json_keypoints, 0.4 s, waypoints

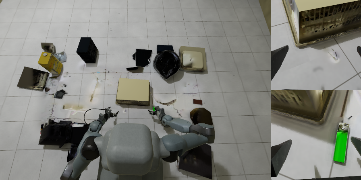R 340 -215 65, 48 37 -80, 37 -91 -20, 95. L 308 199 171, 66 -42 -63, -42 -90 16, 101. Camera 77 -9 1464, 33 0 -94, 4 -100 2
{"right": {"points": [282.7, -258.7, 160.1, 319.2, -162.4, 75.9, 361.6, -266.9, 53.3]}, "left": {"points": [229.0, 248.8, 246.5, 282.8, 144.5, 180.7, 333.4, 253.3, 161.9]}}

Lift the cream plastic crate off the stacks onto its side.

{"right": {"points": [309.8, -269.0, 144.4, 313.9, -143.9, 95.1, 392.6, -223.8, 48.5]}, "left": {"points": [316.3, 301.0, 165.3, 315.0, 175.2, 117.7, 399.3, 250.0, 72.5]}}
